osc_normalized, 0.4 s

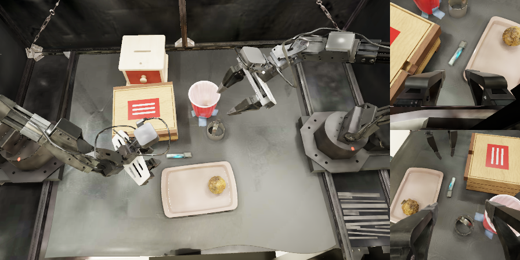R 46 -113 221, -26 79 -56, 95 31 -1, 62. L -53 88 93, 33 -52 -79, -84 -54 0, 31. Camera -319 -28 818, 43 0 -90, -3 -100 -1

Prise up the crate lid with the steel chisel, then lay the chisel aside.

[-0.002, 0.001, -0.006, -0.005, 0.003, -0.003, -1.00, 0.058, -0.102, -0.114, -0.049, -0.009, 0.076, 0.00]
